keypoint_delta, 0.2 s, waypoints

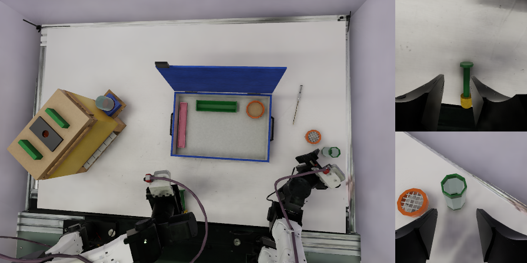R 282 845 -46, 76 29 58, 61 -1 -79, 57. L -192 802 -155, -6 84 53, 99 0 11, 37. Camera 896, -13 99 5, 99 13 0

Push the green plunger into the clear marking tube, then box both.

R507504507502496499497497506 L513513492506504496497505494
